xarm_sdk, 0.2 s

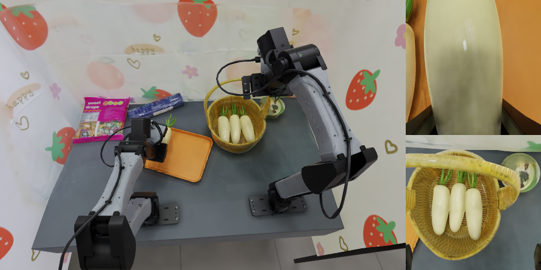R 281 -175 305, 48 0 -88, 0 -100 0, 98. L 220 190 87, 46 -16 -87, -33 -94 0, 42. Camera -200 43 841, 53 -3 -85, -9 -100 -2
right.set_servo_cartesian([281.4, -174.5, 305.5, -179.9, -28.8, 0.1])
right.set_gripper_position(850)
left.set_servo_cartesian([219.9, 189.5, 87.4, 179.8, -29.3, -19.1])
left.set_gripper_position(364)

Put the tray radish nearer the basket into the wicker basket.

left.set_servo_cartesian([212.3, 177.7, 104.1, 179.4, -28.4, -15.8])
left.set_gripper_position(0)
